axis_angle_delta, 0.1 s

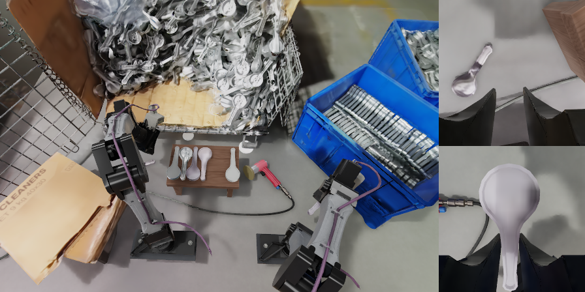R 151 -335 187, 32 -36 -88, -75 -66 0, 20. L 348 331 164, 28 -26 -93, -51 -86 9, 32. Camera -126 28 1006, 51 2 -86, 3 -100 0

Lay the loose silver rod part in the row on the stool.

right position: 3.1 5.5 4.0; rotation: -0.12 -0.47 0.87 8.2; gripper: 0.0
left position: 1.0 4.6 -2.8; rotation: 0.02 -0.11 -0.99 22.8; gripper: 3.1
